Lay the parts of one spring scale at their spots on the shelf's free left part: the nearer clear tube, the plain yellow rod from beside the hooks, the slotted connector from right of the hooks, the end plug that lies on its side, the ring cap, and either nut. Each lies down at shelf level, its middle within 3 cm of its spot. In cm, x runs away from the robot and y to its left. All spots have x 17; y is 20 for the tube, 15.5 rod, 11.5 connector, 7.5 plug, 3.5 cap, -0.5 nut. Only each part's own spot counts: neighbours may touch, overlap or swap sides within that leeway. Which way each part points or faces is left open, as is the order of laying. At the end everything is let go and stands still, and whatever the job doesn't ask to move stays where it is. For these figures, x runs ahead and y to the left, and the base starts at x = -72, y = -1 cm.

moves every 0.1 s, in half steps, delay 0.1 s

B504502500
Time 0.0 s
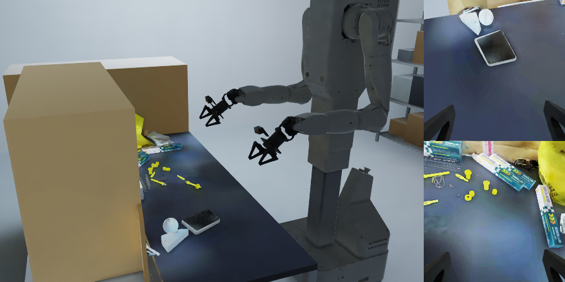C521 R487669765422559479464484592089e632642812 L542670631427559465466514593090e681642692 E500551

R499496491 L499506502 B509504500
R499496491 L499506502 B513507500
R500498494 L499504502 B516509500
R500498494 L501504503 B518510500
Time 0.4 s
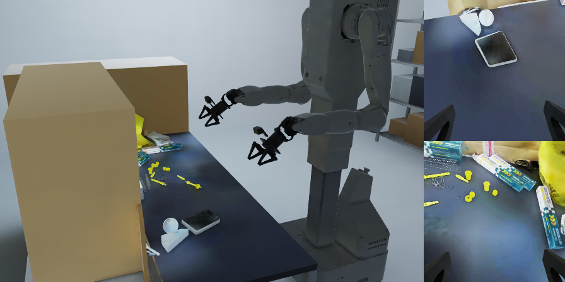C521 R485669763422559479464484592089e630642810 L540670629427559465466514593090e680642691 E500551

R501498492 L500504500 B518510500
R500498496 B518510500
B518510500
B518510500
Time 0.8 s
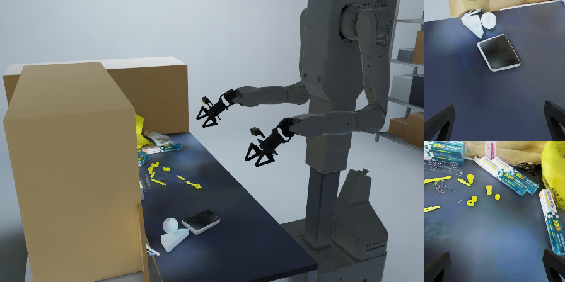C521 R482669760422559479464484592089e627642807 L537670626427559465466514593090e677642687 E500551

B518510500
B518510500
B518510500
B518510500
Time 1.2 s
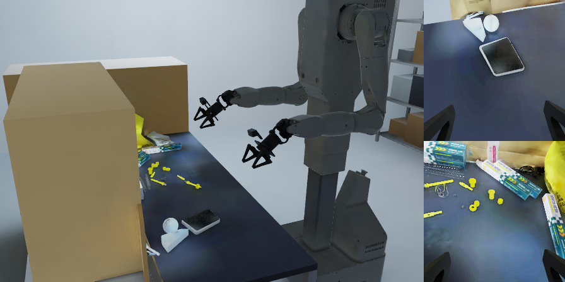C521 R479669756422559479464484592089e624642802 L533670621427559465466514593090e673642683 E500551

B518510500
B518510500
B518509500
B518509500
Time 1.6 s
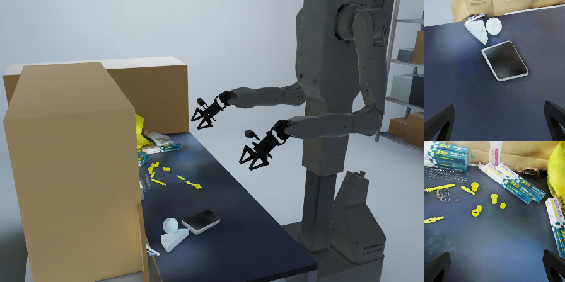C521 R476669752422559479464484592089e621642799 L531670618427559465466514593090e670642680 E500551

B518510500
B518510500
B518510500
B518510500
